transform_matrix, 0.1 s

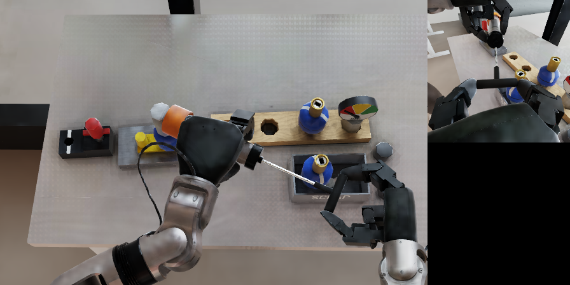R 245 -156 115, 44 84 -32, 89 -46 1, 57, tips -15 47 130, -16 115 128, -47 42 59. L 308 -13 126, 31 -33 -89, 81 -39 43, 34, tips 8 63 125, 9 104 132, 45 42 56. Camera 8 -4 865, 39 4 -92, 2 -100 -3
right matrix: 0.135 0.887 0.441 0.245 0.285 -0.461 0.840 -0.156 0.949 0.013 -0.315 0.115; gripper: 0.057; thumb: -0.015 0.047 0.130; index: -0.016 0.115 0.128; middle: -0.047 0.042 0.059
left matrix: 0.488 0.814 0.313 0.308 0.860 -0.387 -0.333 -0.013 -0.150 0.432 -0.889 0.126; gripper: 0.034; thumb: 0.008 0.063 0.125; index: 0.009 0.104 0.132; middle: 0.045 0.042 0.056

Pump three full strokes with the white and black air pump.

right matrix: 0.119 0.899 0.422 0.258 0.280 -0.438 0.854 -0.118 0.952 0.016 -0.304 0.120; gripper: 0.042; thumb: -0.015 0.048 0.130
left matrix: 0.499 0.810 0.308 0.306 0.854 -0.399 -0.335 -0.016 -0.148 0.430 -0.891 0.127; gripper: 0.015; thumb: 0.007 0.063 0.125; index: 0.009 0.105 0.132
